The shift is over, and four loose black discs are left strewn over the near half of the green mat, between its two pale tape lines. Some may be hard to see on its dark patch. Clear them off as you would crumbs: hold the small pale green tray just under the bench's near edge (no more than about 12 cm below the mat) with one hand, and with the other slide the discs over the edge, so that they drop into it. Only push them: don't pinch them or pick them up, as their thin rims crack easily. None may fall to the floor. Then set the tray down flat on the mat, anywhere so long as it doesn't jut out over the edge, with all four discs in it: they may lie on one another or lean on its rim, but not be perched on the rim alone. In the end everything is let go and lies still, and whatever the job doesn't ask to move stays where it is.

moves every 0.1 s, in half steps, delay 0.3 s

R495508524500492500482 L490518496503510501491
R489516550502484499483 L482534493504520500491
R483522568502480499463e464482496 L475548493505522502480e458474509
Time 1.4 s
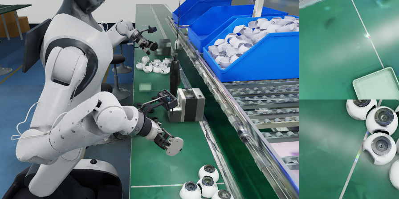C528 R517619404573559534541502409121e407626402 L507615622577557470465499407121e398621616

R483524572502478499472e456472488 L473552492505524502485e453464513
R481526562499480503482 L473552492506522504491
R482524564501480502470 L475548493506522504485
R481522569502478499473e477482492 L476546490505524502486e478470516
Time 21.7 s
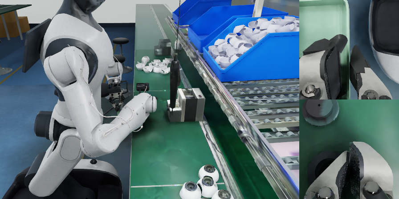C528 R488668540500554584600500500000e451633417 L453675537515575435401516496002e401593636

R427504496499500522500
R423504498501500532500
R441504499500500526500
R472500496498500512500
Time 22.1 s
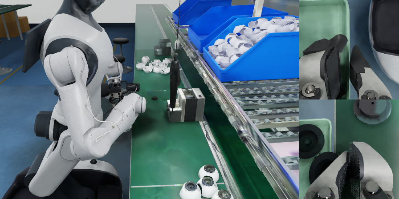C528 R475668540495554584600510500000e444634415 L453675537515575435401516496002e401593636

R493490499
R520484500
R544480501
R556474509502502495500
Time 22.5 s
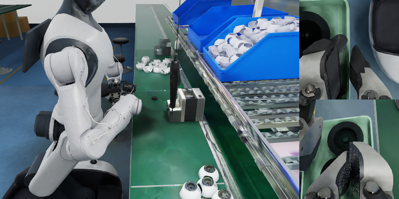C528 R467668540489553584598521500000e442635414 L453675537515575435401516496002e401593636

R551472517501500491500e520508526
R548476527501500487500e519512535 L500500522
R552480536502502484500 L499500544
R543490534503500486500 L495504559
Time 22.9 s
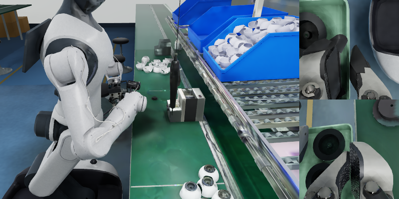C528 R475664541490554584598518500000e446635417 L453675537515575435401516496002e402591637

R532496530502500488500 L491504556
R525500524501500491500 L492506547
R520498522 L493506540
R512498512 L493504525e568448502
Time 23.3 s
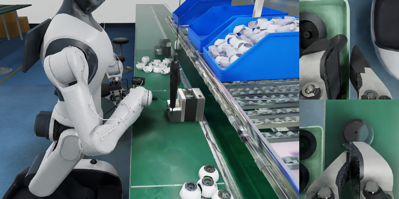C528 R484662547496554584600508500000e450636423 L453674546516574434402517495002e410579640

R511498511500500496500 L494504522
R512498512 L495502519
R512498512500500496500 L493504520
R509498511 L494504516
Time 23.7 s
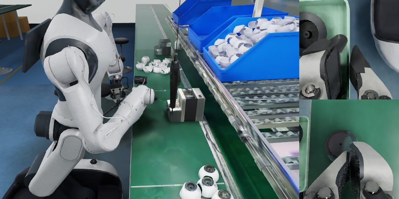C528 R488662550498554584600505500000e452637427 L453674551516574435402517496002e423567642

R508498509501500497500 L497502514
R508498509 L497502514
R508500508501500497500 L499502513
R506500508 L497502512
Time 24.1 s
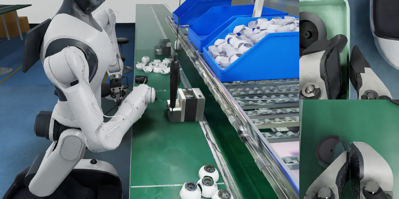C528 R490662552499554584600502500000e454637429 L452675554515574435401517496002e428563641

R504500505 L498502510
R502498504 L498502505
hold
hold
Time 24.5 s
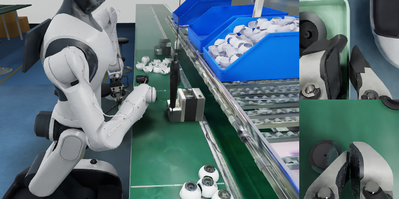C528 R491662553500554584600501500000e454637430 L452675556515575435401517496002e430561640

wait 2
R500514522
R501530543
R494530537
R490522522
R477514508
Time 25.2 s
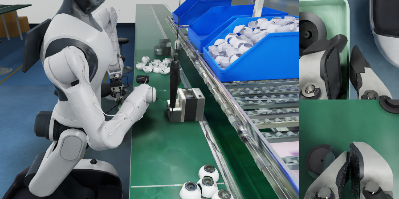C528 R491665557500554584600501500000e455637432 L452675556515575435401517496002e430561640

R462508503
R441502499502498504500
R427502496501498506500
R429506496499500509500
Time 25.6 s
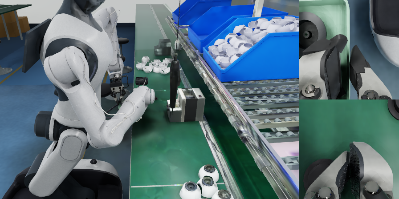C528 R488668560500554584600501500000e453639435 L452675556515575435401517496002e430561640

R428504498500500520500e455516497
R425506497498500531500e455516502
R441502499500500526500
R471498499500500511500
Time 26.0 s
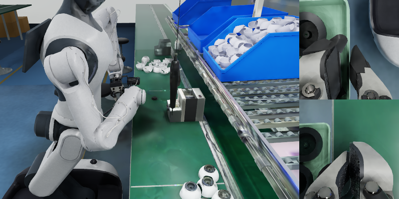C528 R474668560496554584600508500000e447641433 L452675556515575435401517496002e430561640

R493492499
R522486500
R544480501
R565472509499500494500 L499500524
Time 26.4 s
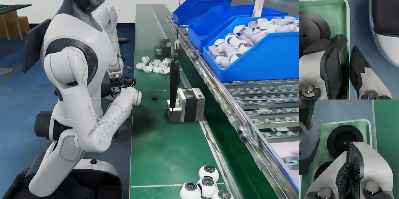C528 R467668560490553584598519500000e444642434 L452675557515575435401516496002e431560640

R569468519501500487500 L499500548
R544476516502502490500 L498502542
R546490515500502489500 L499502538
R559498521500500485500 L498498542
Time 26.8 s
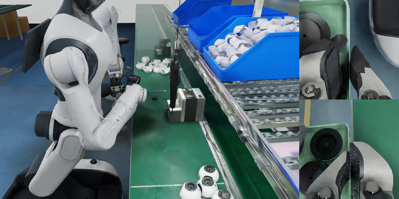C528 R477663562491553584599516500000e448641437 L452675561515574435401516496002e433558639

R552496519501500487500 L500502541
R554496519500500489500e519494529 L500502520
R562498524499500487500e522492536
R562496524502502488500
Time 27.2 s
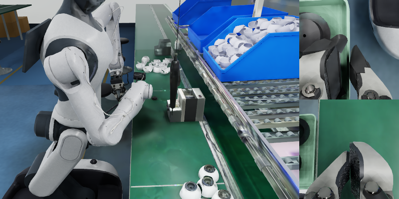C528 R486662565496553584600507500000e454639441 L451675568515575435401516496002e436553638

R557496521502500490500
R558500519501500491500
R555498518499502492500
R539498514499502494500
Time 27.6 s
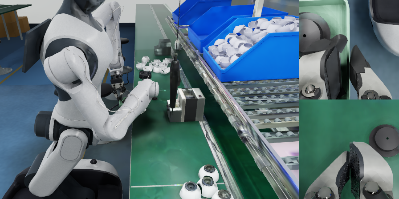C528 R497662569500553585600499501000e458638447 L451675569515575435401516496002e437552637

R531496511500500496500
R527500508500500496500
R525498509
R520498507500500496500
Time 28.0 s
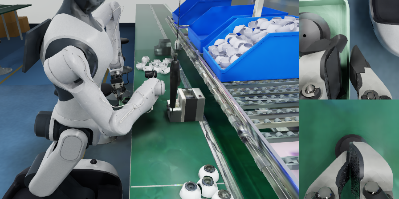C528 R505662572502554584600495500000e463635451 L451675569515575435401516496002e437552637

R516498506
R512500503
R510500504
R510500504501500497500
